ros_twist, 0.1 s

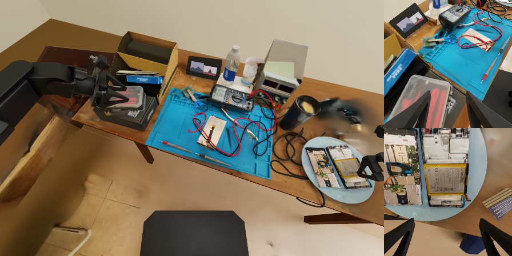R 357 -523 106, 0 -9 -100, 9 -99 9, 88. L 590 243 174, 25 -75 -61, -95 -31 0, 47. Base. Camera 219 28 600, 50 -1 -87, 0 -100 1

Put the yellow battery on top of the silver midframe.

finished: true
